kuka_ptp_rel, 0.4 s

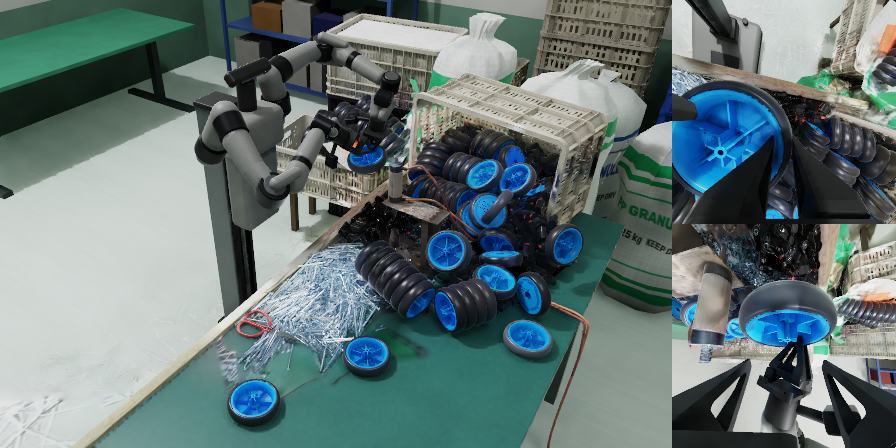R joints -54 10 -64 -131 -93 -51 -45, 243 259 378, 26 77 -59, -95 31 -1, 89. L joints -92 85 -87 -101 -5 -70 -88, 243 344 338, -23 16 -96, -20 96 21, 21. Camera 1174 -1282 1287, -46 69 -56, 83 56 0

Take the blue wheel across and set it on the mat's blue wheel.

R: PTP_REL {A1 0.18, A2 0.04, A3 0.10, A4 0.00, A5 0.28, A6 0.15, A7 -0.19}
L: GRIP(0.0)
